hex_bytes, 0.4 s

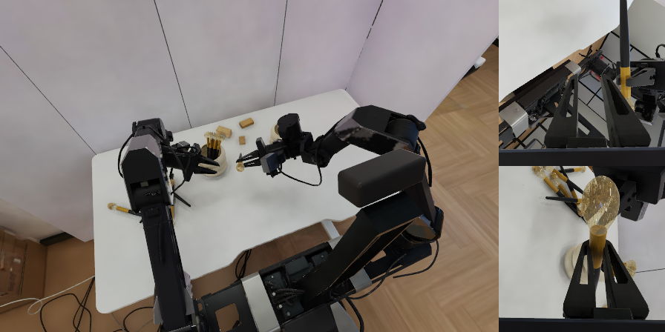R -23 610 417, -94 31 -12, -32 -73 60, 13. L -110 639 418, 85 53 8, 42 -76 50, 25. Camera 802, 0 83 55, 100 0 0

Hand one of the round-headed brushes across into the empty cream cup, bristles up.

67A9375E66486F4AD2FFF8A4677685A449B4970BCD
